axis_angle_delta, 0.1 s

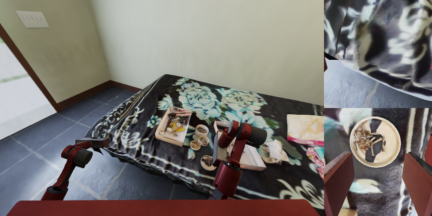R 416 -298 115, 12 -7 -99, -92 36 -14, 43. L 576 421 71, 74 1 -67, -1 -100 -3, 92. Base. Camera 88 2 720, 79 0 -61, 0 -100 0

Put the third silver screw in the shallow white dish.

right position: -0.1 0.2 2.5; rotation: -0.41 -0.91 -0.01 2.3; gripper: 4.6
left rotation: -0.17 0.71 0.69 0.1
base: 0.0 0.0 0.0
